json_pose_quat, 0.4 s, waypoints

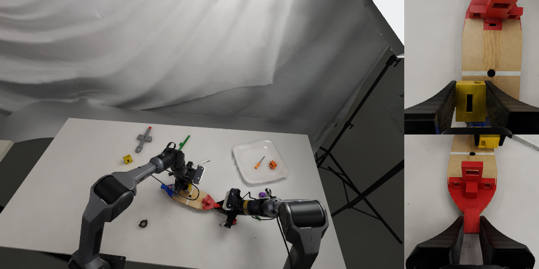R 277 -103 28, 20 74 -64, 97 -26 0, 18. L 342 35 50, -7 -25 -97, -97 26 0, 35. Camera -70 -37 919, 64 3 -77, 9 -100 3
{"right": {"position": [0.277, -0.103, 0.028], "rotation": [0.258, -0.719, -0.552, -0.335], "gripper": 0.018}, "left": {"position": [0.342, 0.035, 0.050], "rotation": [0.103, 0.603, -0.787, 0.078], "gripper": 0.035}}

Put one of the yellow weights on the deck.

{"right": {"rotation": [0.258, -0.719, -0.551, -0.335], "gripper": 0.004}, "left": {"position": [0.344, 0.034, 0.051], "rotation": [0.102, 0.604, -0.786, 0.082], "gripper": 0.023}}
